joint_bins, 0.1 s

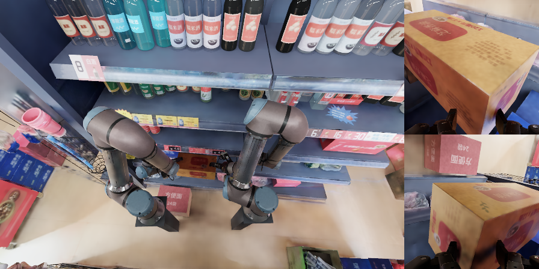R joints 67 -60 146 -8 45 -190, 297 -78 -414, 42 59 -69, -2 77 64, 55. L joints 58 -69 148 -40 104 132, 345 169 -411, 52 -60 -61, 3 73 -69, 54. Camera -196 -11 729, 55 1 -83, -2 -100 -2

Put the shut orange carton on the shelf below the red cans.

123 129 128 132 127 121 157 124 127 128 128 125 126 157
